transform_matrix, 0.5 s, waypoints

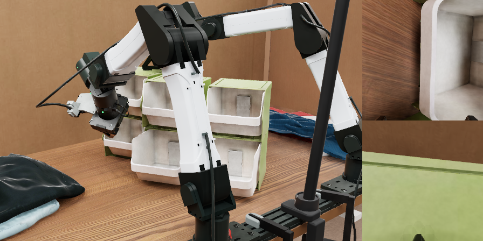R 550 0 267, 80 37 -48, 42 -91 0, 0. L 474 163 127, 52 -46 -72, 33 -67 66, 45. Camera -562 789 489, 74 -61 -27, -64 -77 0
right matrix: 0.438 0.418 0.796 0.550 0.201 -0.908 0.367 0.000 0.876 0.000 -0.482 0.267; gripper: 0.000
left matrix: 0.792 0.328 0.515 0.474 0.578 -0.674 -0.460 0.163 0.196 0.662 -0.723 0.127; gripper: 0.045

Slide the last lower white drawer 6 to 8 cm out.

right matrix: 0.479 0.412 0.775 0.548 0.215 -0.911 0.351 -0.002 0.851 -0.002 -0.525 0.240
left matrix: 0.795 0.313 0.520 0.504 0.572 -0.673 -0.469 0.135 0.203 0.670 -0.714 0.082; gripper: 0.043
